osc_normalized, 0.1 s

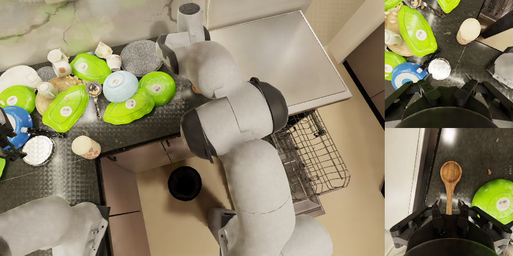R 687 -54 65, 0 0 -100, -60 80 0, 45. L 244 518 185, 1 0 -100, -75 -66 -1, 85. Camera 100 -106 901, 33 2 -94, 7 -100 0

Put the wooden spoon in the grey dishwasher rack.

[0.000, -0.003, -0.029, 0.003, 0.009, -0.023, -0.07, 0.000, 0.000, 0.000, 0.000, 0.000, 0.000, -1.00]
